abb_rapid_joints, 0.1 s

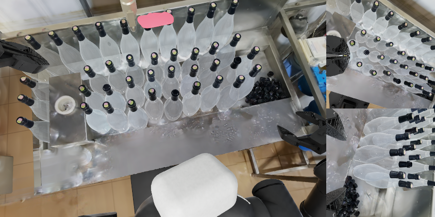R joints 23 -25 -71 -151 4 74 97, 266 -441 198, 74 32 -59, 40 -92 0, 92. L joints 5 151 23 -72 75 41 -92, 445 289 512, 18 -36 -91, -90 -44 0, 0. Camera 157 47 944, 29 -5 -96, -16 -99 0
T_ROB_R: MoveAbsJ [22.8,-24.7,-71.1,-151.3,4.2,74.2,97.5], vmax, fine, tool0;
T_ROB_R: g_MoveTo 92.4;
T_ROB_L: MoveAbsJ [5.4,151.0,22.8,-72.4,74.7,41.1,-92.2], vmax, fine, tool0;
T_ROB_L: g_MoveTo 0.0;

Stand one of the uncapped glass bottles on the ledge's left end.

T_ROB_L: MoveAbsJ [5.4,151.1,22.7,-72.2,74.8,41.4,-92.0], vmax, fine, tool0;
T_ROB_L: g_MoveTo 40.0;
